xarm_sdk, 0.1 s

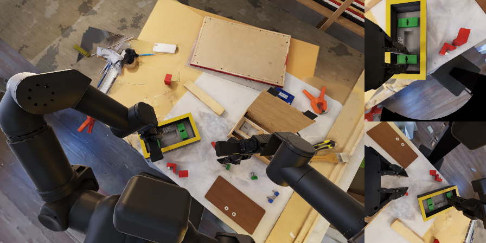R 318 -152 140, -15 33 -93, 90 44 1, 35. L 291 144 45, 0 1 -100, -64 77 1, 32. Camera 158 -38 957, 27 9 -96, 36 -93 1
right.set_servo_cartesian([318.0, -152.5, 140.3, 179.6, -21.3, 116.3])
right.set_gripper_position(279)
left.set_servo_cartesian([290.7, 144.1, 45.0, 179.5, 0.5, -140.2])
left.set_gripper_position(248)

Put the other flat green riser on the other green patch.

right.set_servo_cartesian([318.0, -152.5, 140.2, 179.5, -21.2, 116.3])
right.set_gripper_position(280)
left.set_servo_cartesian([289.9, 143.6, 42.9, 179.6, 0.3, -140.2])
left.set_gripper_position(0)
